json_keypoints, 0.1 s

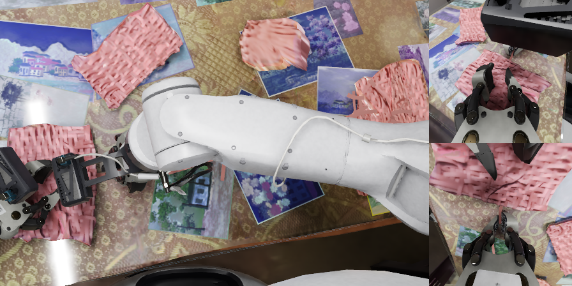R 293 184 11, -8 30 -95, 97 25 0, 5. L 278 271 41, 53 -74 -40, -81 -58 0, 21. Camera 150 189 865, 21 -19 -96, -4 -98 18
{"right": {"points": [303.2, 147.4, 124.7, 281.4, 180.4, 10.7, 305.5, 186.8, 10.7]}, "left": {"points": [213.5, 360.8, 89.4, 260.9, 259.4, 41.3, 294.5, 283.5, 41.5]}}

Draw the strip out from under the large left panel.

{"right": {"points": [304.2, 141.3, 126.5, 284.0, 174.3, 12.5, 303.3, 179.4, 12.3]}, "left": {"points": [209.8, 361.6, 84.3, 256.6, 260.6, 34.9, 290.5, 284.9, 35.0]}}
